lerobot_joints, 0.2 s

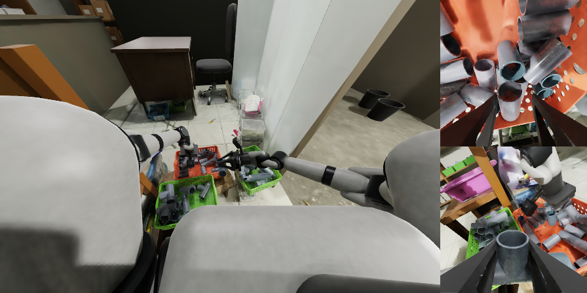R joints -25 46 -56 -104 46 5 -41, 421 50 218, 2 97 -25, 92 -11 -36, 38. L joints -45 27 -56 -55 -83 -39 -43, 566 256 82, 22 23 -95, -24 95 18, 44. Torso joints 200. Base. Camera 64 60 700, 69 -1 -72, 0 -100 1
{"right_j1.pos": -24.8, "right_j2.pos": 46.0, "right_j3.pos": -56.0, "right_j4.pos": -103.5, "right_j5.pos": 46.2, "right_j6.pos": 4.5, "right_j7.pos": -40.7, "right_grip.pos": 42, "left_j1.pos": -45.1, "left_j2.pos": 26.9, "left_j3.pos": -56.3, "left_j4.pos": -54.8, "left_j5.pos": -83.0, "left_j6.pos": -38.6, "left_j7.pos": -43.0, "left_grip.pos": 49, "t1.pos": 200.0, "forward.pos": 0.0, "left.pos": 0.0, "turn_left.pos": 0.0}

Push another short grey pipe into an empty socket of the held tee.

{"right_j1.pos": -24.8, "right_j2.pos": 46.0, "right_j3.pos": -56.0, "right_j4.pos": -103.5, "right_j5.pos": 46.2, "right_j6.pos": 4.5, "right_j7.pos": -40.7, "right_grip.pos": 0, "left_j1.pos": -44.4, "left_j2.pos": 25.1, "left_j3.pos": -55.1, "left_j4.pos": -52.1, "left_j5.pos": -85.5, "left_j6.pos": -38.8, "left_j7.pos": -41.4, "left_grip.pos": 49, "t1.pos": 200.0, "forward.pos": 0.0, "left.pos": 0.0, "turn_left.pos": 0.0}
